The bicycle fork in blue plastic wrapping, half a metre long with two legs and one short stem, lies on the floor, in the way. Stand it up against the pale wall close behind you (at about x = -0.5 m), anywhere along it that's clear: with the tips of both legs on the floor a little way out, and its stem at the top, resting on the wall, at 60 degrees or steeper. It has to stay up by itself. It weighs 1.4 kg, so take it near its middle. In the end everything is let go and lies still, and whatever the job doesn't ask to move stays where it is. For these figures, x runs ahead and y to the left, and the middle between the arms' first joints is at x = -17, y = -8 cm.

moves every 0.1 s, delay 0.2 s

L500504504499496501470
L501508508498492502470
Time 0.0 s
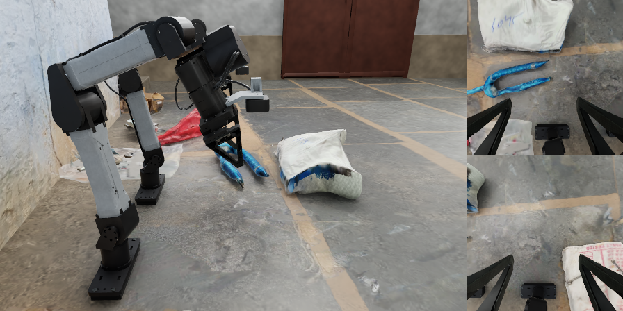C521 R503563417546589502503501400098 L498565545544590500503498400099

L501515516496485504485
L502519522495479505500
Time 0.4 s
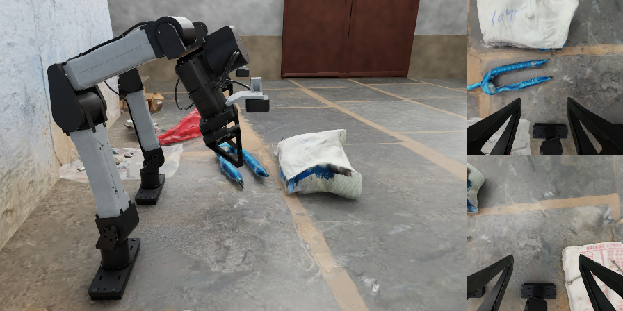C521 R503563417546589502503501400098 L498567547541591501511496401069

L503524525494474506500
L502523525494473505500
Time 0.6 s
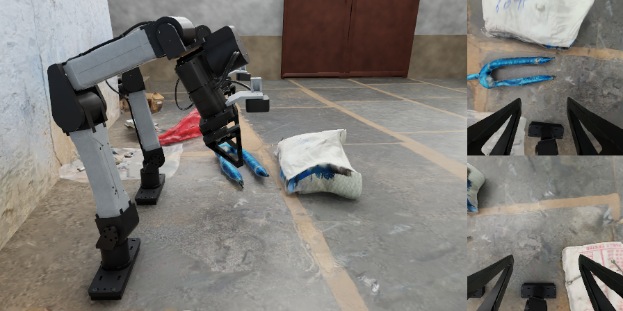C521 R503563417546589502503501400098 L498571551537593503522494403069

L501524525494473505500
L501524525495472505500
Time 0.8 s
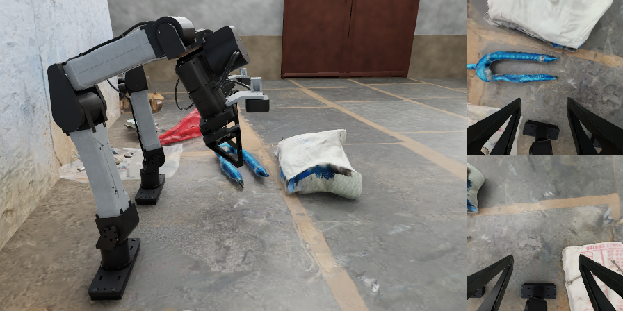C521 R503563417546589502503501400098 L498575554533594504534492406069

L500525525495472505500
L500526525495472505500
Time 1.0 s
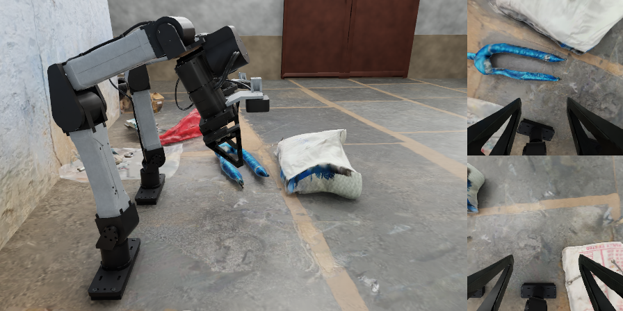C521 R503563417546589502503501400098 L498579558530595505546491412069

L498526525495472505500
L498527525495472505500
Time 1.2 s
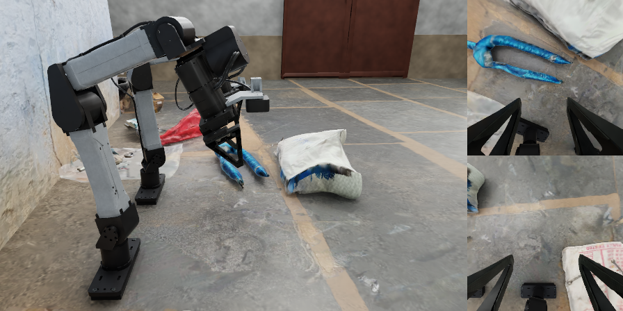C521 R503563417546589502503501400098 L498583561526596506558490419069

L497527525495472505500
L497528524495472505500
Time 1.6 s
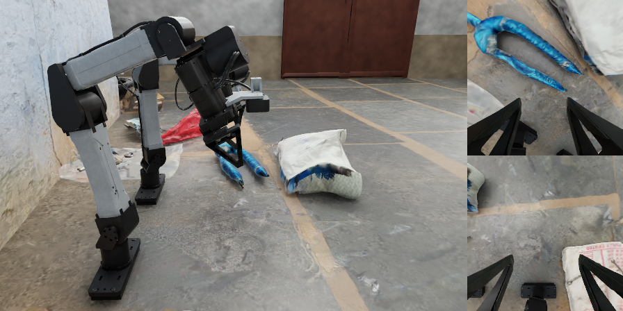C521 R503563417546589502503501400098 L498592569519598507577490437069

L494529523496472505500
L493529523496472506500
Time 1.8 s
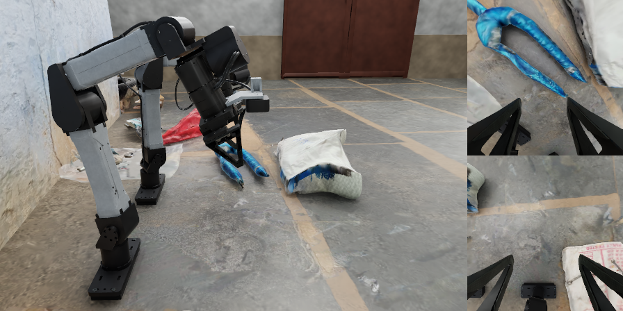C521 R503563417546589502503501400098 L497596572515599507585490448069

L492530523496472506500
L492531522496472506500
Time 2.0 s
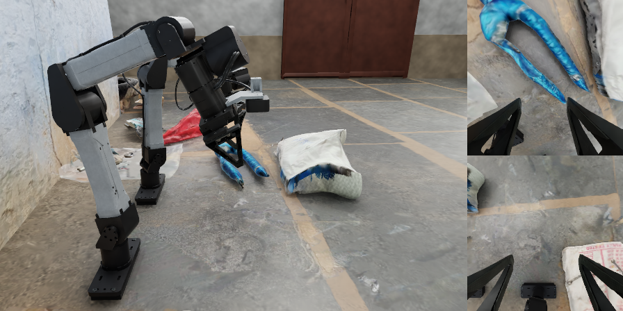C521 R503563417546589502503501400098 L497601575512599506591491460069

L490531521496472506500
L490531520496472506500
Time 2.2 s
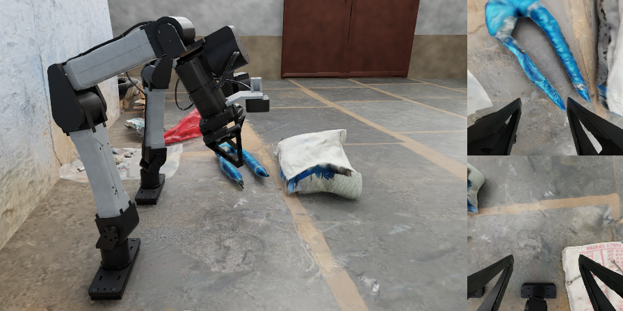C521 R503563417546589502503501400098 L496605579509599505596493473069

L489530519496473505500
L490526516497476505500
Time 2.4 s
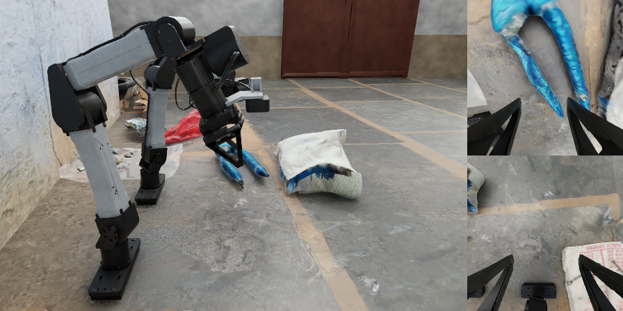C521 R503563417546589502503501400098 L495610582506600504599494485069

L490522513497479505500
L492515508498485504500
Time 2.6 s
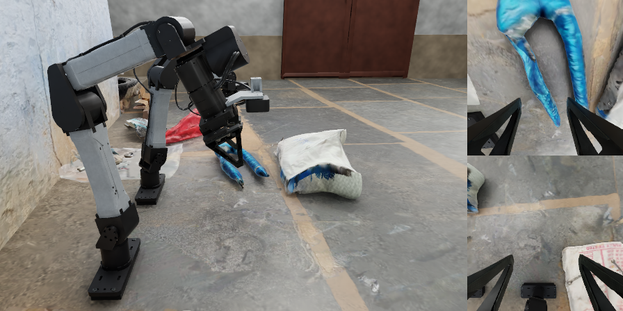C521 R503563417546589502503501400098 L494615585505600503600496498069

L492513506498487504500
L491512505498489504500
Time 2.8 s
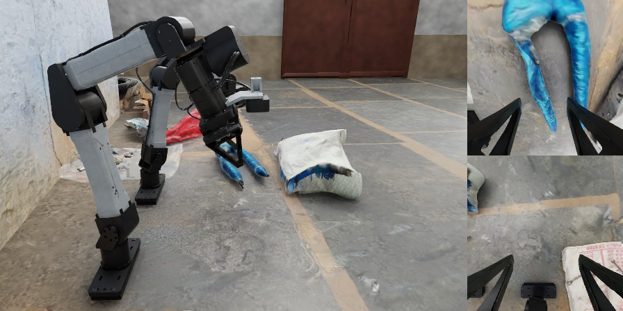C521 R503563417546589502503501400098 L494618587503600502600496507069

L490513504498489504500
L490514504497490505500
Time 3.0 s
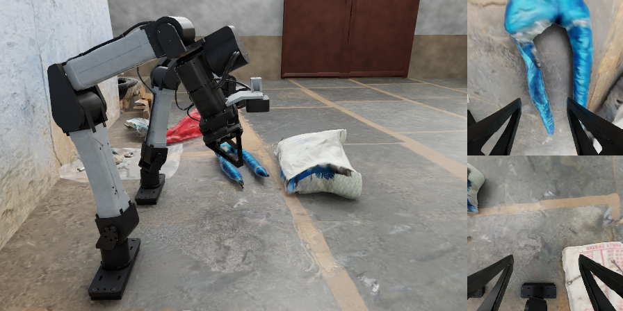C521 R503563417546589502503501400098 L494619589503600502599496512069

L490513503497490505500
L491512503497491505500
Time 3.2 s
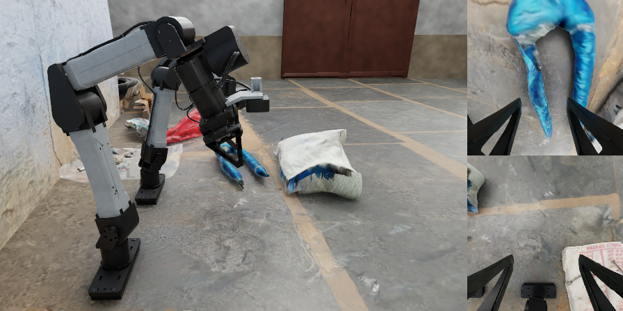C521 R503563417546589502503501400098 L493620589503600502599497516069

L491511503498491504500
L492508502498493504500
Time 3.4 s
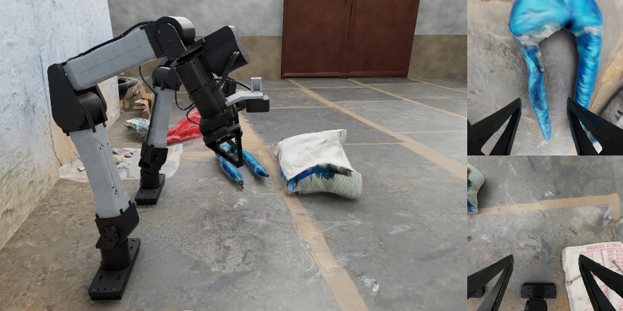C521 R503563417546589502503501400098 L493622590502600501598498520069

L492506501498495504500
L492506499498496504500
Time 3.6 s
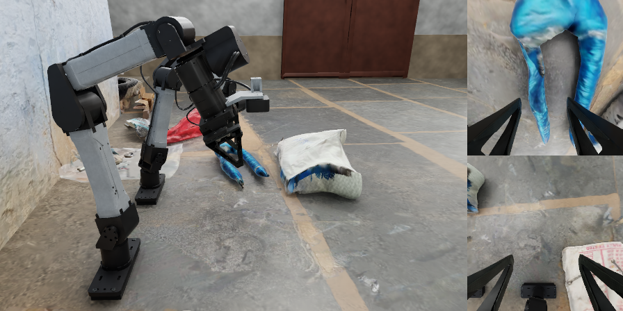C521 R503563417546589502503501400098 L493623591502600501597498523069

L492504499498497504500
L492504499498497504500
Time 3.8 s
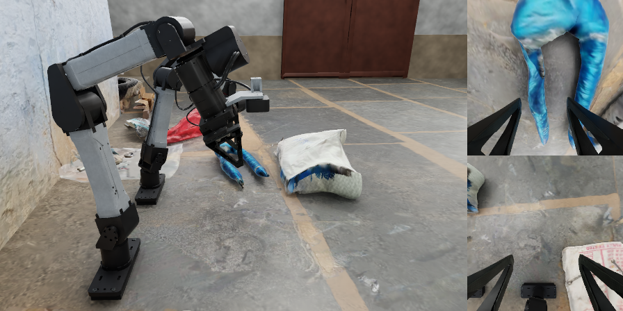C521 R503563417546589502503501400098 L493623591502600501597498524069

L492504498498497504500
L492503498498498504500
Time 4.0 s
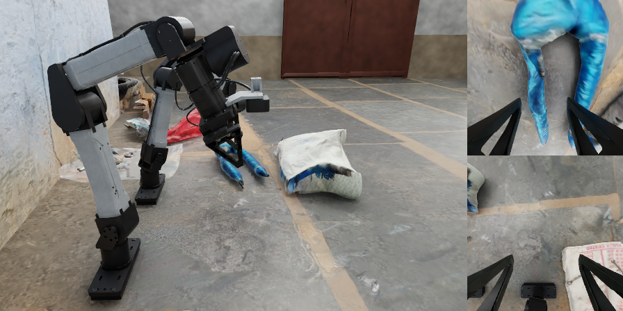C521 R503563417546589502503501400098 L493623591502600501597498525069

L494502497499499503500
L496501498
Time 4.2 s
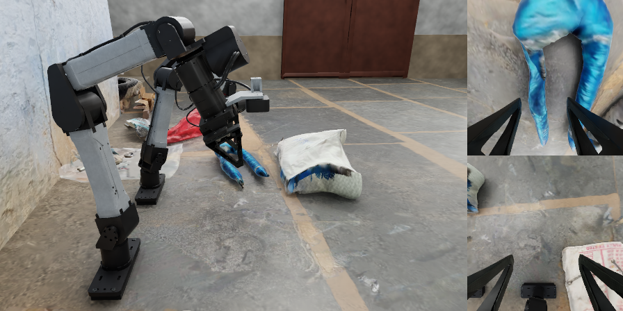C521 R503563417546589502503501400098 L492624591501600500597499526069

L497500499
L498500499
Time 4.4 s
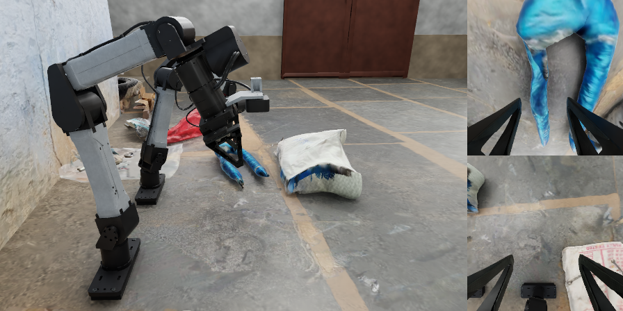C521 R503563417546589502503501400098 L491624591499600500596501527069

hold
hold
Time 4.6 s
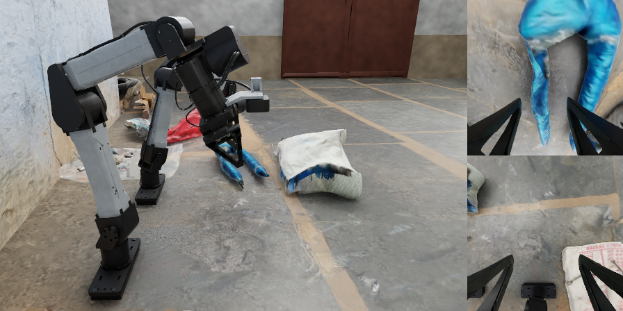C521 R503563417546589502503501400098 L491624591499600500596501527069

hold
L499503500
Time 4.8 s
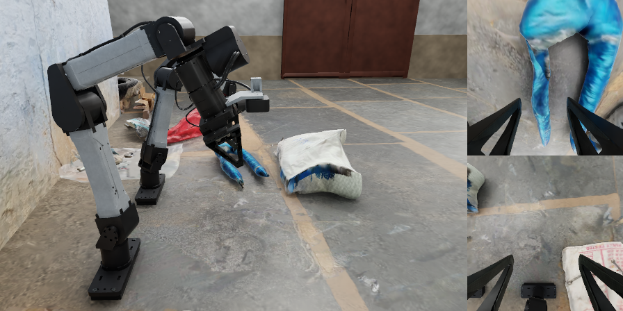C521 R503563417546589502503501400098 L491624591498600500596502527069

L499506500
L499506501
L500506504
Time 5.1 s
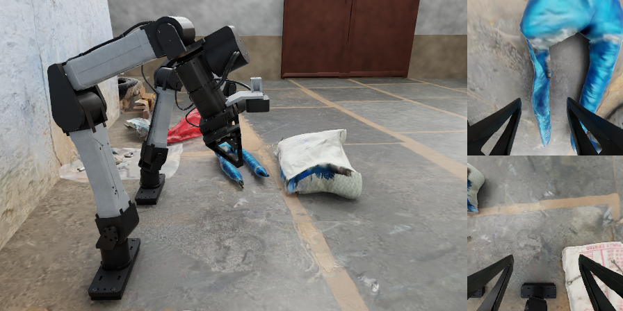C521 R503563417546589502503501400098 L490625590498600499596502527069

L501507506
L500508506
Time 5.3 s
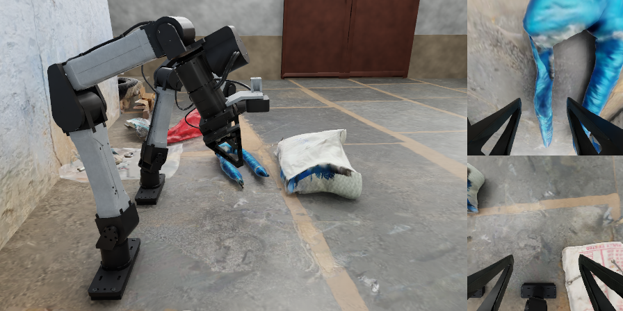C521 R503563417546589502503501400098 L489626590497600499596503527069

L500509505
L500508506502501498500
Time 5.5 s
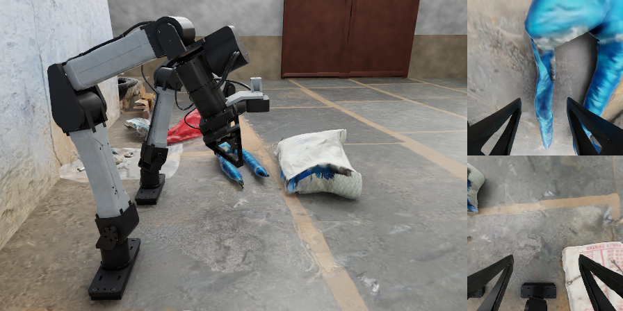C521 R503563417546589502503501400098 L489627590497600499596503528069

L501508506
L502508506
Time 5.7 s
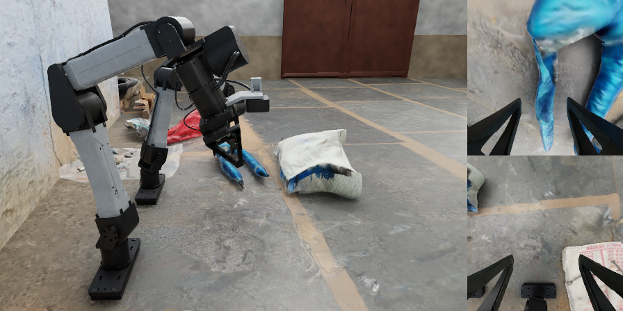C521 R503563417546589502503501400098 L488628591497600498596503529069

L503508506
L503508505
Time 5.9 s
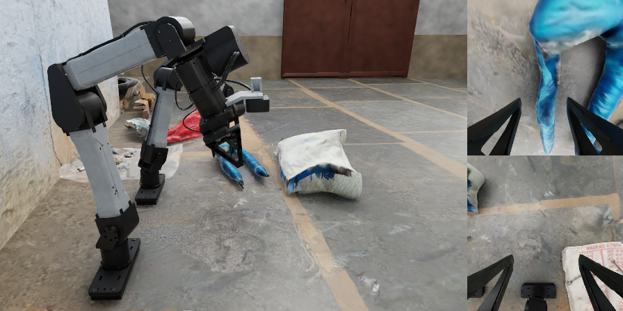C521 R503563417546589502503501400098 L487629591497600499596503529069

L503508505
L503509504
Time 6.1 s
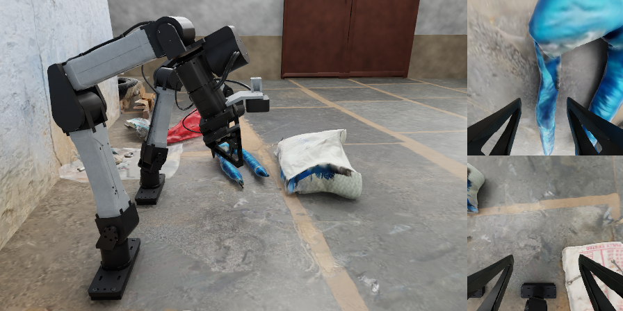C521 R503563417546589502503501400098 L487630591497600499595503530069

L504508504
L504508504
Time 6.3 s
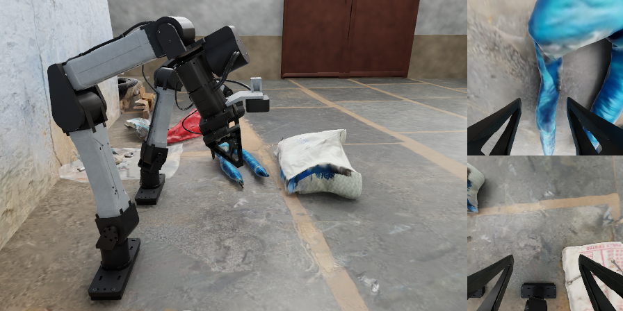C521 R503563417546589502503501400098 L487631591497600499596503530069

L504509504
L504507504
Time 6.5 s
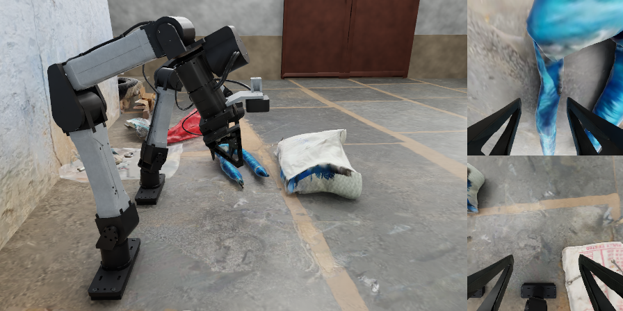C521 R503563417546589502503501400098 L487633591497600499596503530069

L503508503
L504509504
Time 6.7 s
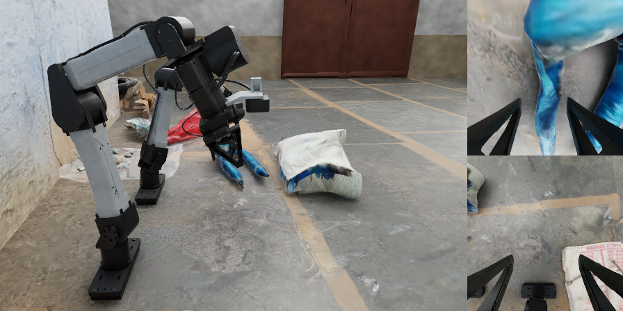C521 R503563417546589502503501400098 L487634591497600499596503529069

L504508504
L504509504
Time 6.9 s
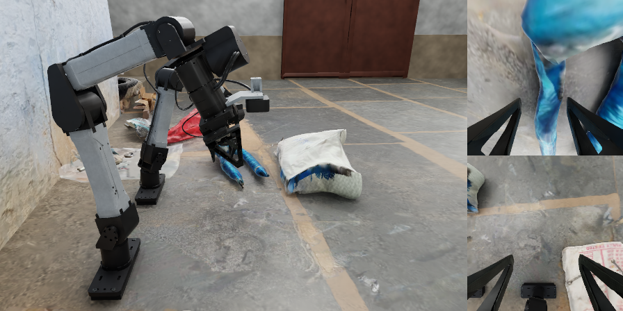C521 R503563417546589502503501400098 L487635591498600499596503529069

L504509504
L504507503
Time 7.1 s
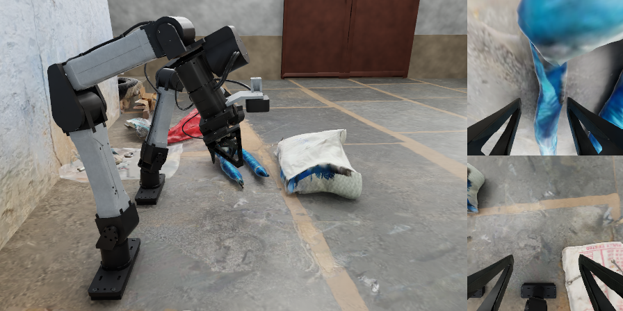C521 R503563417546589502503501400098 L487636591497600499596503529069

L503507503
L503507504
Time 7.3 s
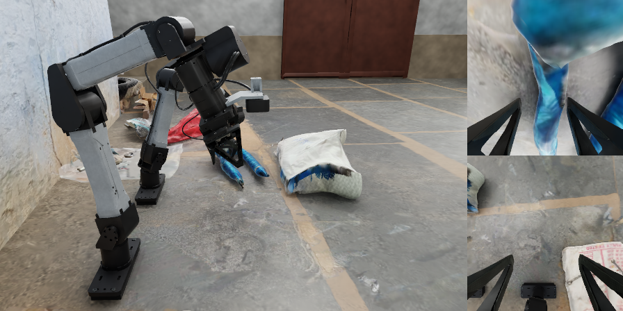C521 R503563417546589502503501400098 L487638591497600499596503529069

L504509504
L504509504
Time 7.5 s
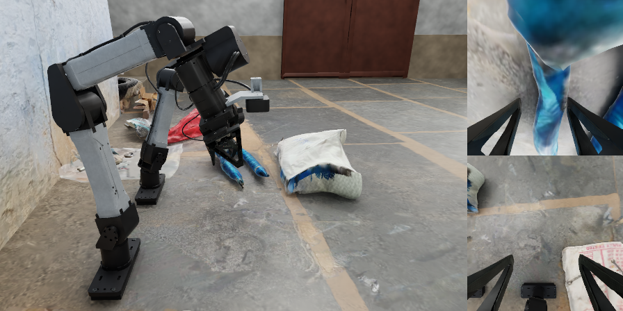C521 R503563417546589502503501400098 L487638591498600499596503529069

L504509503
L500500500500500500500
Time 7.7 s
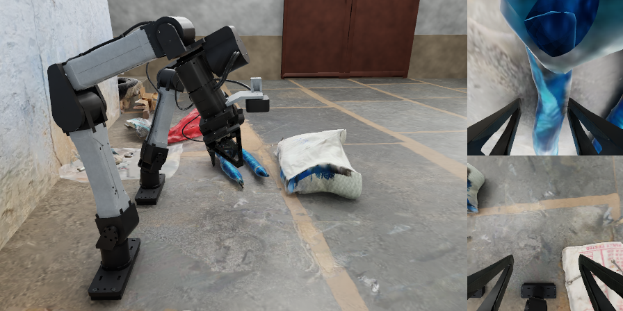C521 R503563417546589502503501400098 L487639591498600499596503529069

hold
L500499500
hold
L500499500500500500460
L500499500500500500460
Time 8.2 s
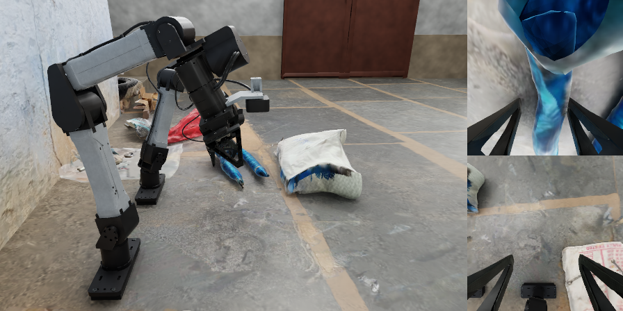C521 R503563417546589502503501400098 L487639591498600499596503529069

L500499500500500500460
L497499499499500501464
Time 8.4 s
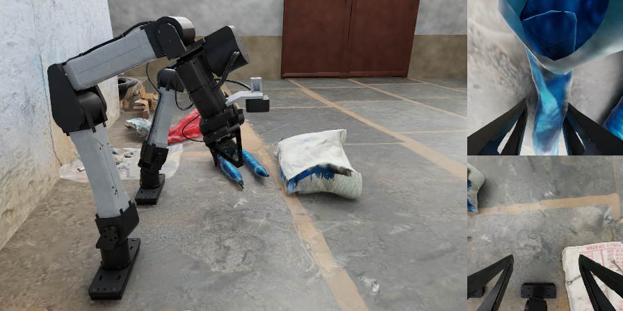C521 R503563417546589502503501400098 L488639592498600499596502529043

L497499499499500501464
L497500498500500501464
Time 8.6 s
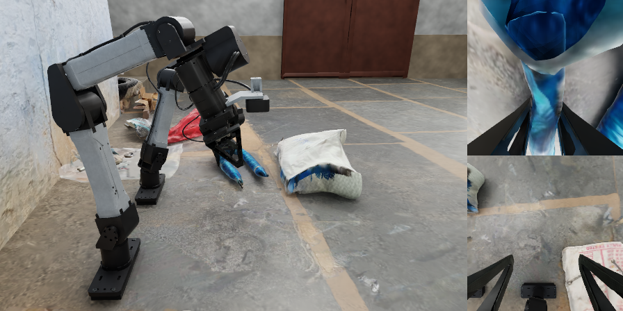C521 R503563417546589502503501400098 L488639592499600500596501529037

L497499499
L497499499
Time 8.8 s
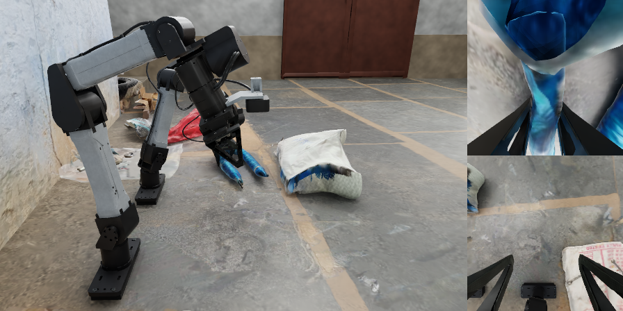C521 R503563417546589502503501400098 L488639592499600500596501529037

L497499499
L497499499
L497500498
L497500499
L497500499
L497500499
L498500499
L498500499
L498500499
L498500499
L498495499
L498490499
L498477499
L498464499
L499445499
L505427501
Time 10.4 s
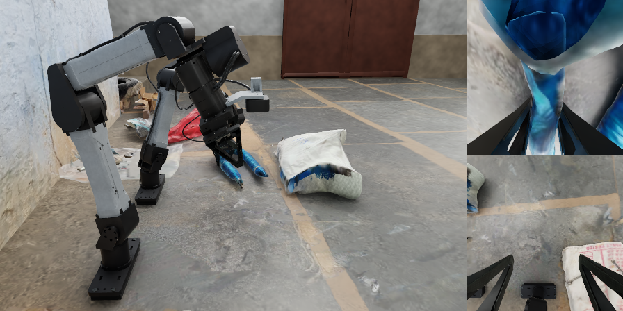C521 R503563417546589502503501400098 L487639592497600499596503529037

L514421506502501493490
L527431512506500486490
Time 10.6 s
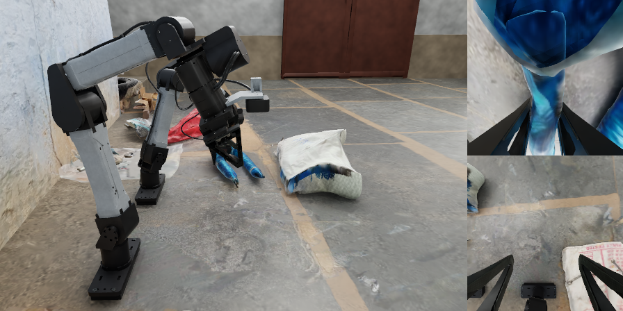C521 R503563417546589502503501400098 L482636589488599495595513529037

L534432516509500481490
L534444516510501481490
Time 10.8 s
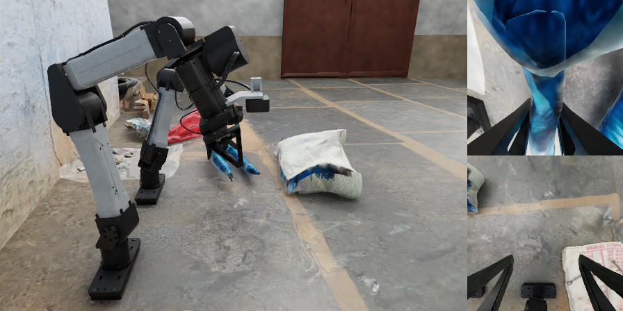C521 R503563417546589502503501400098 L479630588480598491593522528037

L532452514509501482490
L532458513509501482490
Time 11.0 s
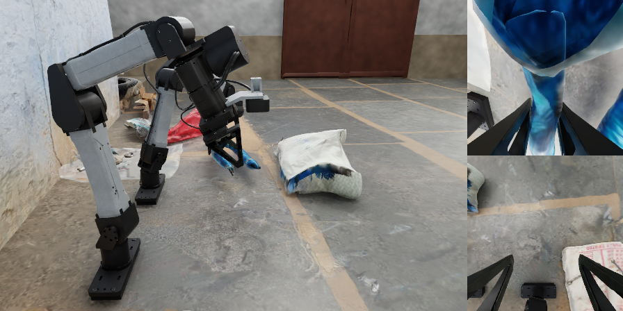C521 R503563417546589502503501400098 L479626589481598492594521529037

L532461513509501481490
L533461514509501481490
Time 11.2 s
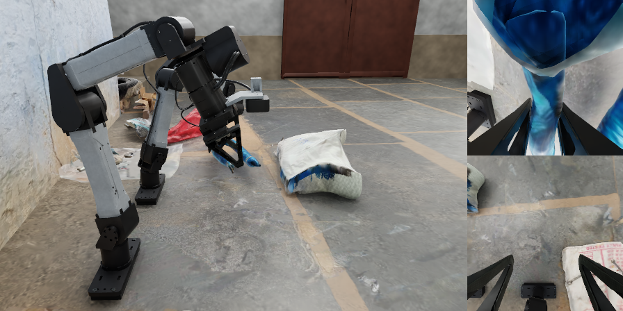C521 R503563417546589502503501400098 L479624589480598491593521528037

L535462515510500480490
L534463515510500481490
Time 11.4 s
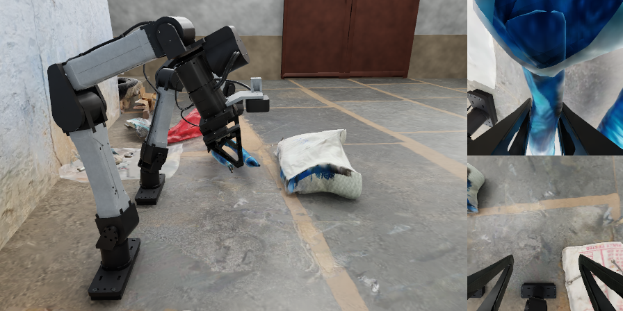C521 R503563417546589502503501400098 L479624588480597491593522528037

L529469512508500483490
L522480509506500487490
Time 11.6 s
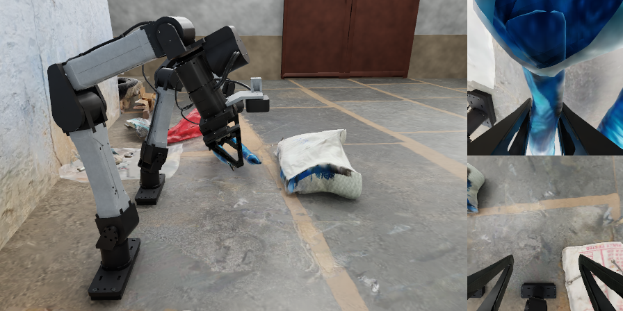C521 R503563417546589502503501400098 L481621589484598493594518529037

L515492505503501492490
L509501503501501497490
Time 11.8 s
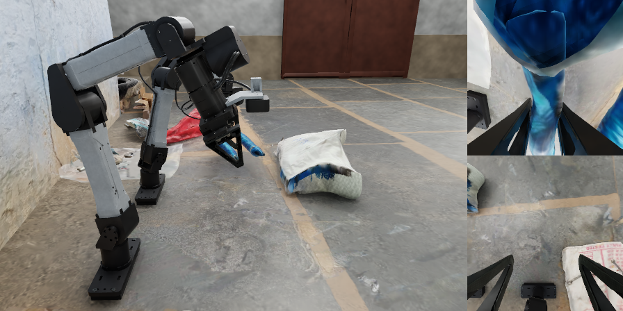C521 R503563417546589502503501400098 L484616591492600498595509530037

L506504503
L505504503
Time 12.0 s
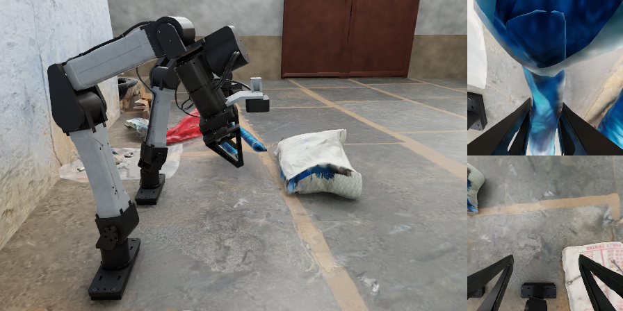C521 R503563417546589502503501400098 L485614591495600499595505530037

L504503503
L504503503
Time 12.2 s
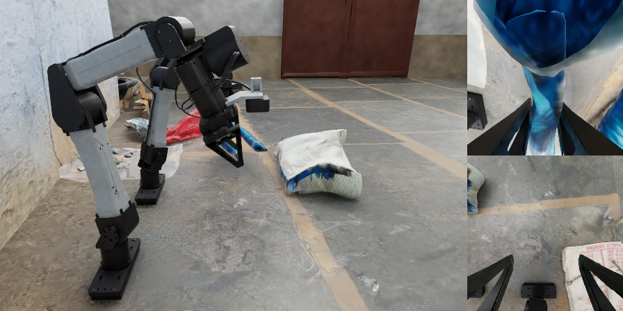C521 R503563417546589502503501400098 L486614591495600499595505530037

L503503503
L503503503
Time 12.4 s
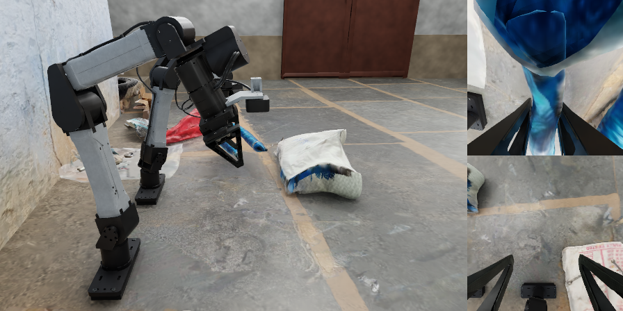C521 R503563417546589502503501400098 L486614591495600499595505530037

L502503502
L501504501
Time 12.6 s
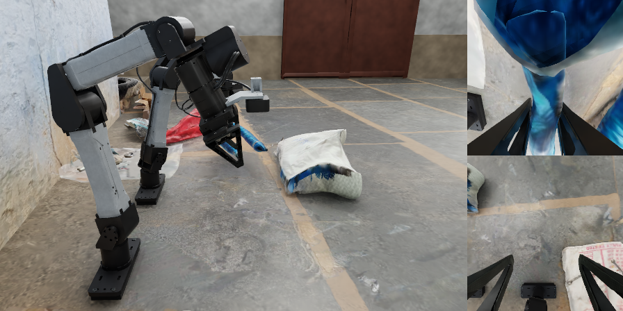C521 R503563417546589502503501400098 L486614592496600499595504530037

L500503500
L499502500
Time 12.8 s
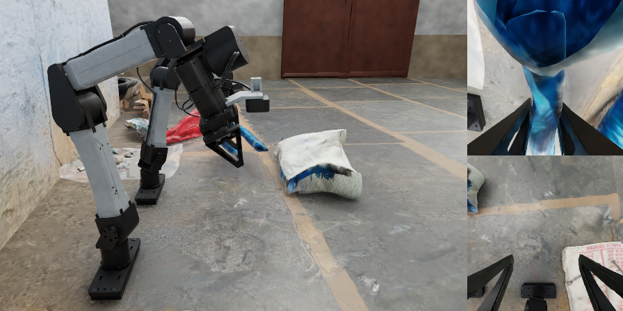C521 R503563417546589502503501400098 L487614592496600499595504530037

hold
hold
